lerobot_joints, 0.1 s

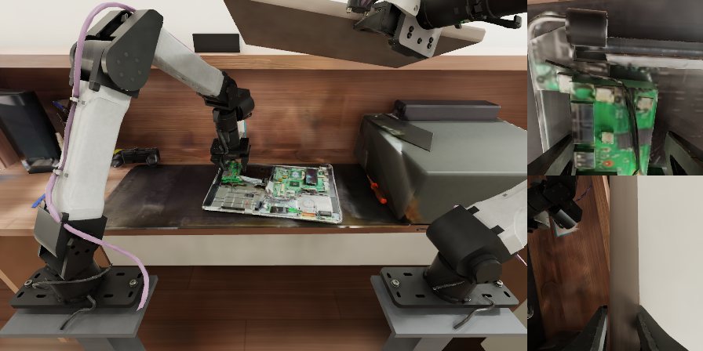R joints 94 46 70 -50 65 -50, 141 -135 420, 88 44 -18, 29 -18 94, 17. L joints -31 123 90 -47 -2 -27, 381 90 38, 16 -6 -99, -6 -100 5, 56. Camera -249 2 417, 84 0 -54, 0 -100 0
{"right_j1.pos": 94.1, "right_j2.pos": 45.5, "right_j3.pos": 69.6, "right_j4.pos": -49.6, "right_j5.pos": 65.3, "right_j6.pos": -49.8, "right_grip.pos": 19, "left_j1.pos": -30.9, "left_j2.pos": 122.6, "left_j3.pos": 89.5, "left_j4.pos": -47.3, "left_j5.pos": -1.6, "left_j6.pos": -27.2, "left_grip.pos": 62}

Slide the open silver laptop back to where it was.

{"right_j1.pos": 94.1, "right_j2.pos": 45.5, "right_j3.pos": 69.6, "right_j4.pos": -49.6, "right_j5.pos": 65.3, "right_j6.pos": -49.8, "right_grip.pos": 0, "left_j1.pos": -30.5, "left_j2.pos": 123.2, "left_j3.pos": 89.0, "left_j4.pos": -47.9, "left_j5.pos": -2.0, "left_j6.pos": -27.0, "left_grip.pos": 49}
